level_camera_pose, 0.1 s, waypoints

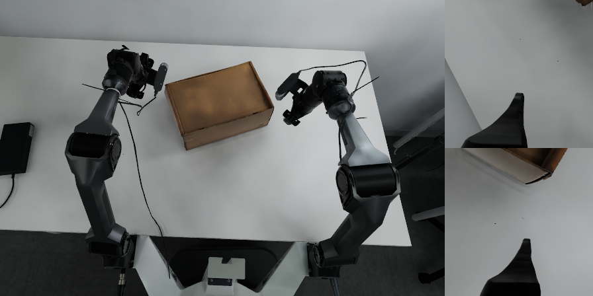R 244 733 456, -8 97 22, 67 -11 73, 72. L -255 747 584, -6 90 43, -30 40 -87, 82. Camera 882, 2 91 41, 100 -2 0
R561683364492597522567489573072 L436687396494590543470540413082

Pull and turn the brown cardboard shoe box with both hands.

R559684366493597522566488574074 L441686395496590544471541414082
